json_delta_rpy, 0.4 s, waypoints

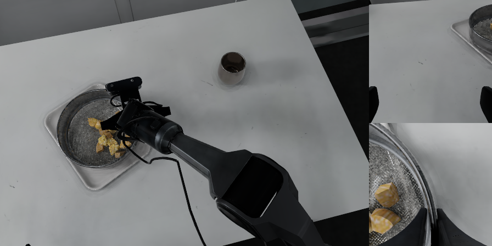R 444 -1 42, 43 3 -90, 2 -100 -2, 7. L 172 300 129, 90 5 -43, 2 -100 -8, 100. Camera 114 -47 765, 37 -9 -93, -23 -97 0

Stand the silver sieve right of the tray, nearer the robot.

{"right": {"position": {"x": 1.2, "y": -1.2, "z": 42.5}, "rotation": {"roll": -0.2, "pitch": -0.2, "yaw": 0.4}, "grip": 0.00}, "left": {"position": {"x": 0.0, "y": -0.1, "z": 0.1}}}
